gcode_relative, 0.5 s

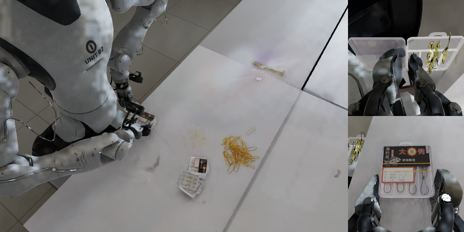R 186 103 37, -14 85 -50, 99 17 0, 72. L 16 168 -25, 17 -14 -98, 98 0 17, 5. Camera 650 -337 979, -33 47 -82, 82 57 0

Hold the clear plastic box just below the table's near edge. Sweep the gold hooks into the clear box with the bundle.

T1 G91 G1 X0.0 Y-0.6 Z-0.9 A0.0 B0.0 C0.0 S91.9
T2 G91 G1 X-3.9 Y1.4 Z2.6 A0.0 B0.0 C0.0 S0.0
